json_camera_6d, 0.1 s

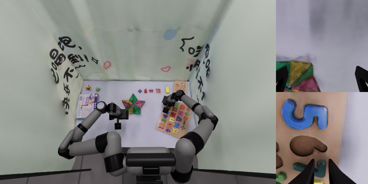R 253 113 1247, 1 45 89, -92 -34 19, 18. L -135 193 1078, 1 47 88, -100 4 0, 89. Camera 1188, -2 -45 -89
{"right": {"position": [0.253, 0.113, 1.247], "rotation": [-0.391, 0.823, -0.412, -0.920, -0.344, 0.186], "gripper": 0.018}, "left": {"position": [-0.135, 0.193, 1.078], "rotation": [0.035, 0.879, -0.475, -0.999, 0.037, -0.004], "gripper": 0.089}}

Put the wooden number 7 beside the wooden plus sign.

{"right": {"position": [0.253, 0.113, 1.248], "rotation": [-0.384, 0.826, -0.413, -0.923, -0.338, 0.183], "gripper": 0.002}, "left": {"position": [-0.135, 0.193, 1.078], "rotation": [0.035, 0.879, -0.475, -0.999, 0.037, -0.004], "gripper": 0.089}}
